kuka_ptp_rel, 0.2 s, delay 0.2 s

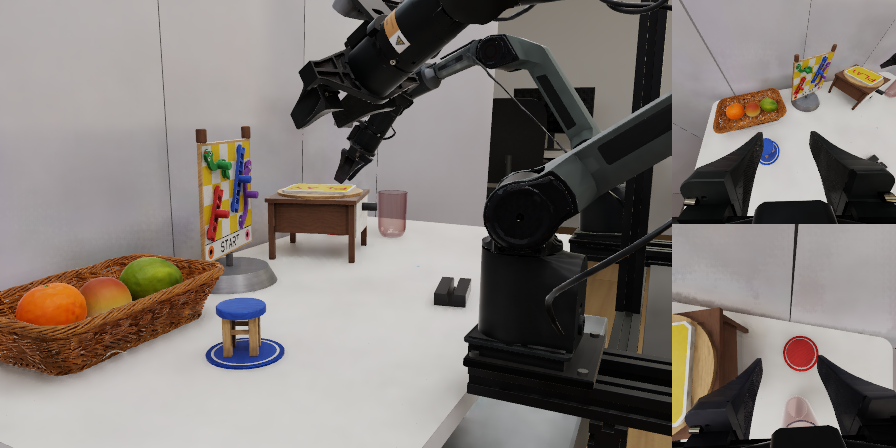R joints -13 125 -102 21 42 -36, 549 -364 137, 51 16 -84, 24 -97 -4, 71. L joints 10 38 -28 -35 35 43, 233 272 279, 82 -20 -54, -23 -97 0, 59. Camera -123 877 282, 48 -86 -18, -87 -49 0

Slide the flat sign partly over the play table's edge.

R: PTP_REL {A1 3.63, A2 -1.10, A3 0.53, A4 -1.16, A5 -0.46, A6 6.64}
R: GRIP(79.6)
L: GRIP(58.8)
